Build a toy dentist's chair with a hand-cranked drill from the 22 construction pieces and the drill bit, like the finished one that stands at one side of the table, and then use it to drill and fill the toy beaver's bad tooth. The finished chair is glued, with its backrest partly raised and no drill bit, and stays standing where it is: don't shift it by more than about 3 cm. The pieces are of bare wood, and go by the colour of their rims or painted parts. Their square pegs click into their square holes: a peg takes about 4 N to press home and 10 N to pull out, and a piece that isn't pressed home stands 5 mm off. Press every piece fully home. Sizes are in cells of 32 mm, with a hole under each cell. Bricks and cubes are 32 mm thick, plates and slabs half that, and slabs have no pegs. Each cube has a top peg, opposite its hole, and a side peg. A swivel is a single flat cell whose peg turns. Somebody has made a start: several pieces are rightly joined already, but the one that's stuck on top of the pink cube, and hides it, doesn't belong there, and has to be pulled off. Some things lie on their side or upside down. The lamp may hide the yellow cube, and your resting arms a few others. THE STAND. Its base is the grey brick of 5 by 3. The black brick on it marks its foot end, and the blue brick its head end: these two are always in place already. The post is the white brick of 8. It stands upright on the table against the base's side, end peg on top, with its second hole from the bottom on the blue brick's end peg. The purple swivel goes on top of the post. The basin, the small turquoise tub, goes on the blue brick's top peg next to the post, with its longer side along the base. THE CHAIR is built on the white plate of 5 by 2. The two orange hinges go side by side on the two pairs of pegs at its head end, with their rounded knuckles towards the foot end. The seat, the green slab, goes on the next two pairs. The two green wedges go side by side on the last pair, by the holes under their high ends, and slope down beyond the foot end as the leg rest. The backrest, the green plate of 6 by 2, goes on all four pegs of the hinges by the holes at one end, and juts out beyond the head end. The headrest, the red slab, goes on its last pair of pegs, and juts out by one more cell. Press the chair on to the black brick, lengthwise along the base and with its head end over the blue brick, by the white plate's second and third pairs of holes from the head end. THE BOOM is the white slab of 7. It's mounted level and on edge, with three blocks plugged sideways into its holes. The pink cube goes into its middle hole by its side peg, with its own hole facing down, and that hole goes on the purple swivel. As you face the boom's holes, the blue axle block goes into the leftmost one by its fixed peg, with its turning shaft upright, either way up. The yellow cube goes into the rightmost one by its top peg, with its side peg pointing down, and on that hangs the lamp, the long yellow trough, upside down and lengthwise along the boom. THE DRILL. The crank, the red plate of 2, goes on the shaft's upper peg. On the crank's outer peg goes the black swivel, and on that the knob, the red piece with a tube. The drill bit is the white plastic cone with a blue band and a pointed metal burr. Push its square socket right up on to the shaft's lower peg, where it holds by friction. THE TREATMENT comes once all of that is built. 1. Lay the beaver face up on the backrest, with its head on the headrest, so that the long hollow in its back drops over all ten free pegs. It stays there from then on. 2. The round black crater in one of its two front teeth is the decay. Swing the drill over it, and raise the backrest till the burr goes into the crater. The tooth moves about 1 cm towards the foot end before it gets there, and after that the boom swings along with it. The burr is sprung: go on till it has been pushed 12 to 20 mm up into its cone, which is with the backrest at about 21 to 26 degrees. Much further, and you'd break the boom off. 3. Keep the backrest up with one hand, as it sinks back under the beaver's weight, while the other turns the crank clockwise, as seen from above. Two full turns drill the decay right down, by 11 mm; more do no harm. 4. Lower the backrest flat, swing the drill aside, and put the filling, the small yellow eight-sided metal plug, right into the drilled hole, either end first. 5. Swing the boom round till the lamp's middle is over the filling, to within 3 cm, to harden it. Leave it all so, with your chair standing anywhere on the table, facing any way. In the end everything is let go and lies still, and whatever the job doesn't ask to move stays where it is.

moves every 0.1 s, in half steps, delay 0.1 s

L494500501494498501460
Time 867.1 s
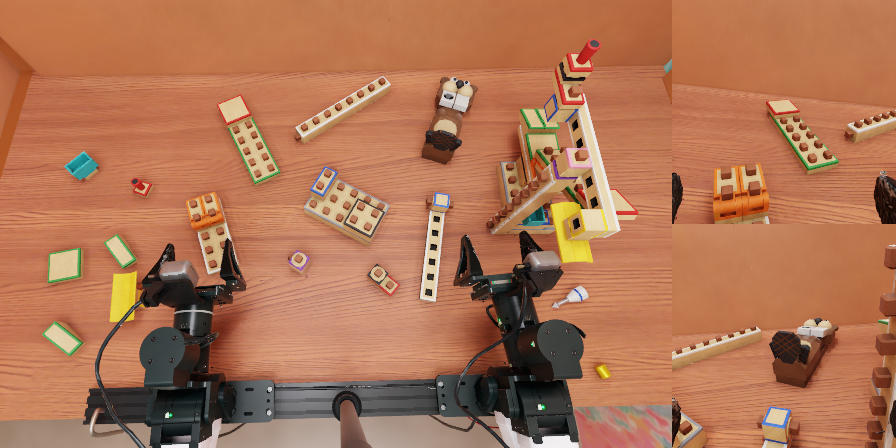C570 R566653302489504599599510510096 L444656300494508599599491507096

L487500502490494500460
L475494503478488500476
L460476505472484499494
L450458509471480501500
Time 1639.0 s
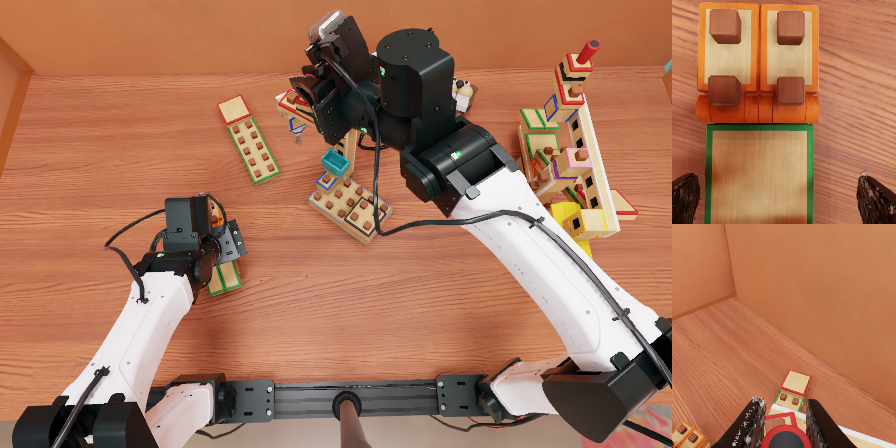C570 R488606344427528562565499576017 L441687311489589544595495532079

R450500550500498500500 L480484510506498509500
R456500551500500500500 L480484508506498509500
R464500550 L480482510506498509500
R470500551500502500500 L484484509505498507500
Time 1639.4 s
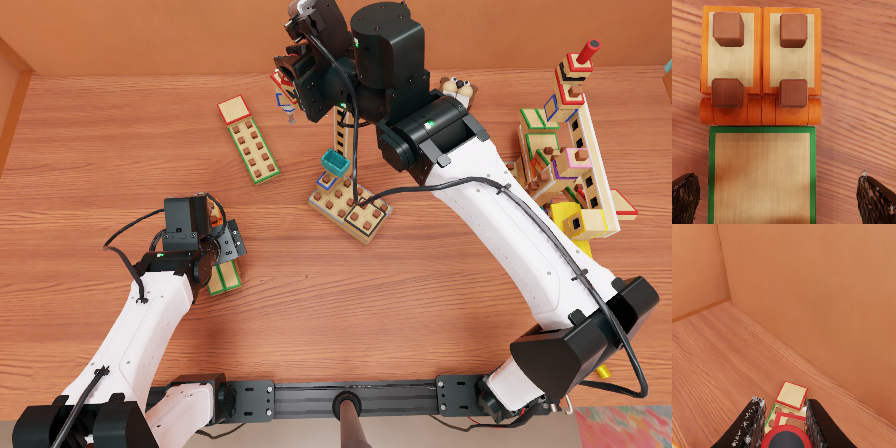C570 R482606352428529563565499576017 L440687311489589545595496532079

R478500553500504500500 L486484508505498507500
R483502550 L486484508505498507500
R489502539 L486484510505498507500
R495502536500504500500 L488484510505498505500
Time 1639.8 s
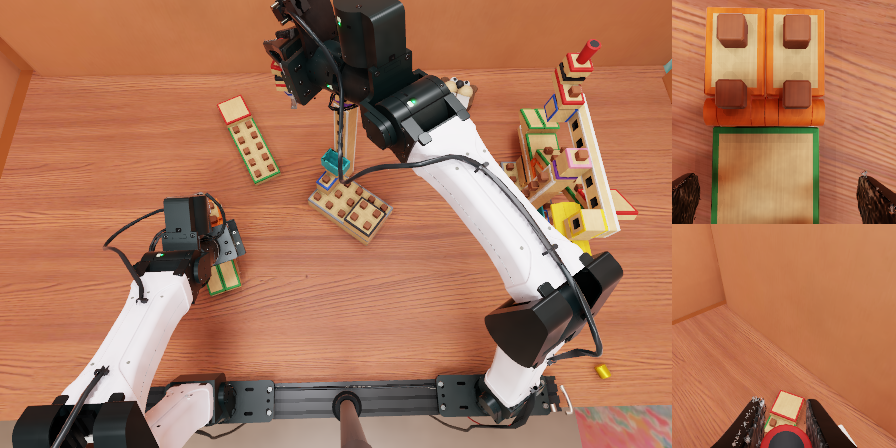C570 R479606358428529563566499575017 L440687311488589544595497532079

R498502534 L488484508505498505500
R497504536500504500500 L488484510505498505500
R496504532 L488484510505498505500
R497504528500504500500 L488484510505498505500
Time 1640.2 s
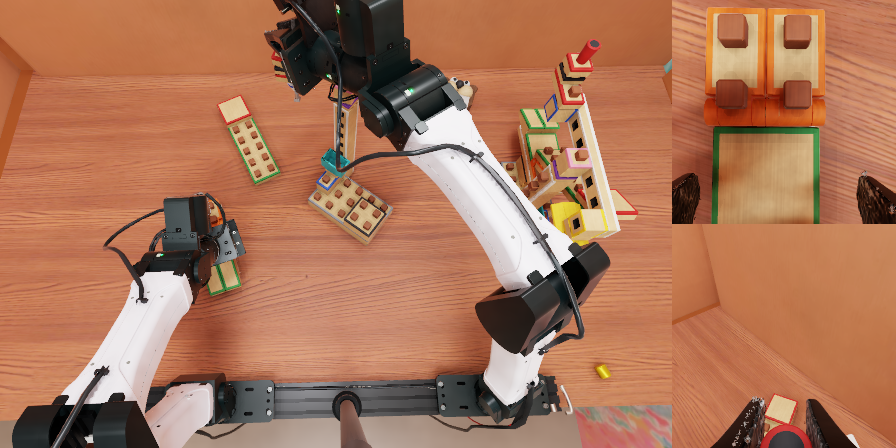C570 R479606362429529564567499574017 L440687311488589544595497532079

R499504528 L488484508505498505500
R500504531500504500500 L488484510505498505500
R501504529 L490484508505498505500
R498506522 L490484508505498505500
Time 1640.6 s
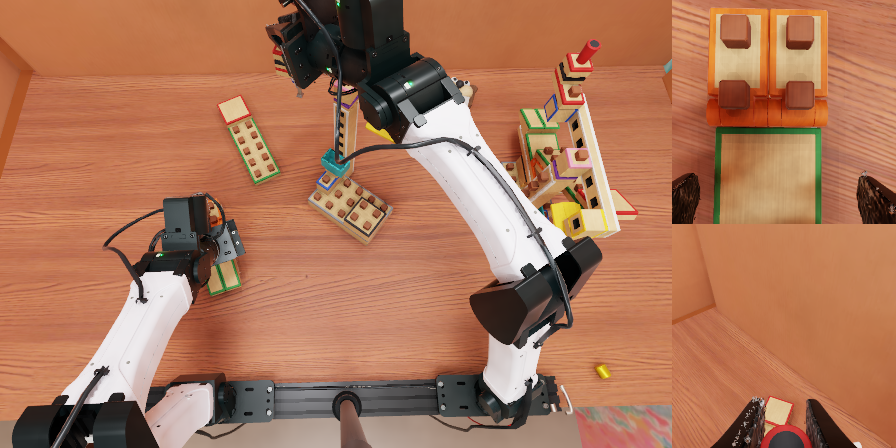C570 R480606364430529565568499574017 L439687311488589544595497532079

R497506518 L490484508505498505500
R495506515 L492484509505500505500
R495506513 L492484509506500503500
R495506513 L492484509506500503500
R495506513 L492484509506498503500
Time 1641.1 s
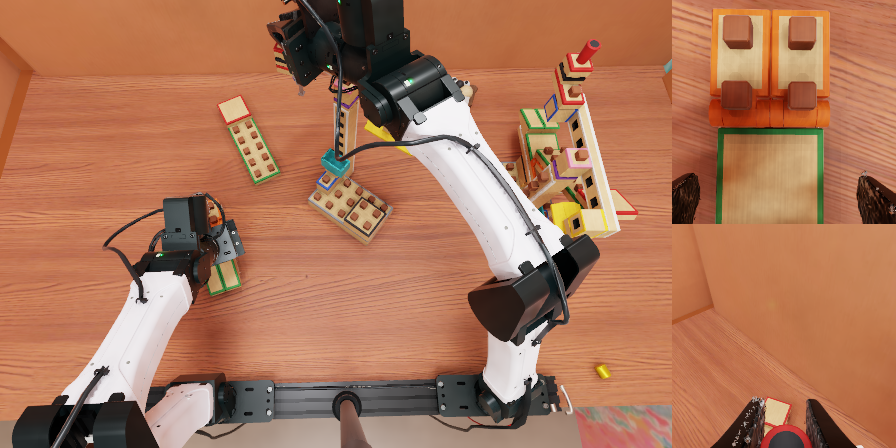C570 R480606365430529565568499573017 L439687311487589544595498532079

R495506513 L494484509506500503500
R495506513 L494484509506500503500
R495506513 L494484509506498503500
R495506513 L494484509506500503500
R498506512 L494484509506498503500
R499506508 L494484509506498503500
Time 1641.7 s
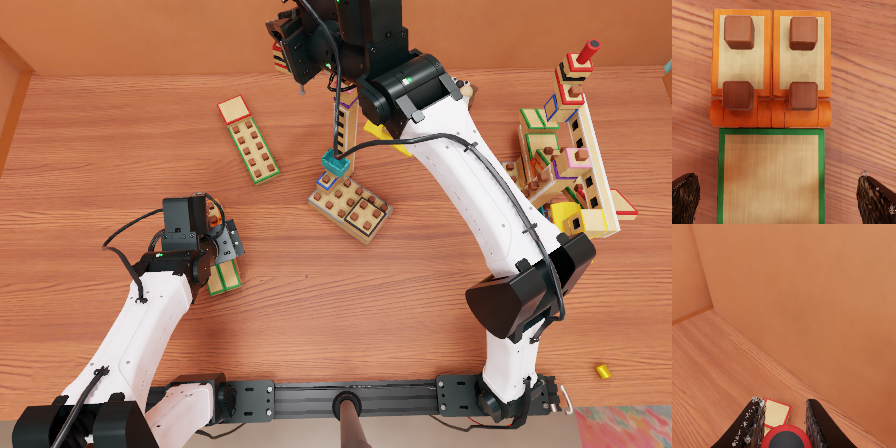C570 R479606366430529565568499573017 L439687311487589544595498532079

R499506504 L494484509506498503500
R499506504 L494484509506498503500
R499506504 L494484509506498503500
R499506504 L494484509506500503500
R499506504 L496486509506500503500
